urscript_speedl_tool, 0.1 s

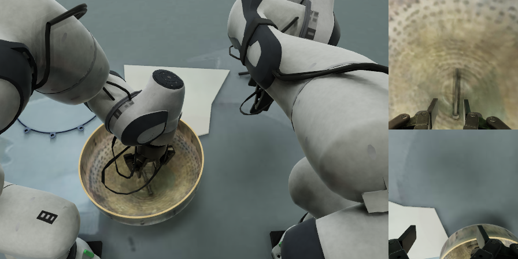R 155 657 555, -18 98 1, -4 0 -100, 86. L -127 858 453, -21 97 -10, 90 24 37, 40. Camera 923, 1 82 57, 100 -1 0

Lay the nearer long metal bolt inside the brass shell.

speedl(in_tool([0.000, 0.000, 0.000, 0.00, 0.00, 0.00]), a=5) # right
rq_move(4) # right
speedl(in_tool([0.079, -0.117, -0.238, 0.00, 0.00, 0.02]), a=5) # left
rq_move(55) # left
